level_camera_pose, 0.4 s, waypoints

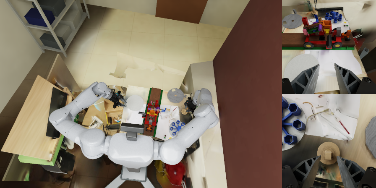R 410 1279 547, -24 97 -3, -9 0 100, 29. L -100 1164 537, 70 70 -13, -19 0 -98, 28. Camera 1355, 2 88 48, 100 -2 0
R603820387476597497491500600029 L475791384570570487481500402028

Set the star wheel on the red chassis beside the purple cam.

R602823387476597497491501600031 L475791384570571487481500402028
